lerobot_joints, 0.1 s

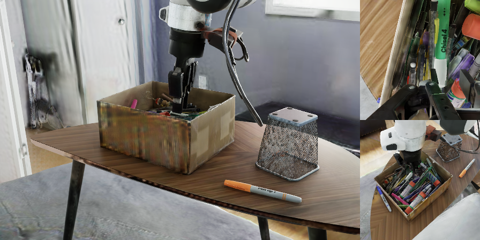R joints 2 20 0 -96 3 123 -15, 687 35 84, 10 4 -99, -29 96 1, 33. Camera 179 780 381, 53 -78 -35, -83 -56 0
{"j1.pos": 2.1, "j2.pos": 19.9, "j3.pos": 0.0, "j4.pos": -95.7, "j5.pos": 2.6, "j6.pos": 122.9, "j7.pos": -15.0, "grip.pos": 38}

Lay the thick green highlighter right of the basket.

{"j1.pos": 2.3, "j2.pos": 20.7, "j3.pos": 0.0, "j4.pos": -96.7, "j5.pos": 2.4, "j6.pos": 126.3, "j7.pos": -15.1, "grip.pos": 38}
